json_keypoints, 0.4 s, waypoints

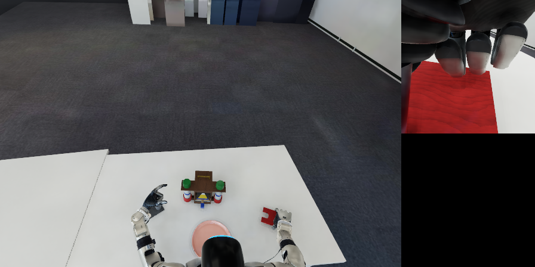R 294 -361 25, 0 0 -100, -93 37 0, 76, tips -23 -48 125, -22 -147 121, -1 -82 78, 13 -84 73, 29 -89 66. L 347 195 199, 18 -88 44, 98 11 -18, 75, tips 11 41 135, 10 138 133, 20 80 82, 32 83 75, 44 86 63. Camera -127 66 1125, 68 -3 -73, -1 -100 3
{"right": {"points": [294.6, -360.9, 144.5, 339.0, -378.9, 24.5, 249.9, -343.2, 24.6], "thumb": [-22.8, -48.1, 125.3], "index": [-21.9, -147.1, 120.6], "middle": [-1.3, -82.2, 77.7], "ring": [13.1, -84.3, 73.3], "little": [28.5, -88.5, 66.4]}, "left": {"points": [325.2, 301.2, 146.3, 393.3, 200.8, 190.2, 300.2, 190.1, 207.1], "thumb": [11.4, 41.2, 135.0], "index": [10.3, 137.9, 133.5], "middle": [19.5, 80.1, 82.4], "ring": [32.2, 82.6, 74.5], "little": [44.3, 85.6, 63.1]}}

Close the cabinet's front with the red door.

{"right": {"points": [294.3, -359.7, 174.7, 318.3, -369.0, 54.4, 268.1, -349.3, 55.0], "middle": [-1.3, -82.2, 77.8]}, "left": {"points": [325.1, 301.3, 146.3, 394.1, 200.8, 190.0, 299.5, 190.0, 207.2], "thumb": [11.7, 41.7, 135.2], "index": [10.6, 137.3, 133.6]}}
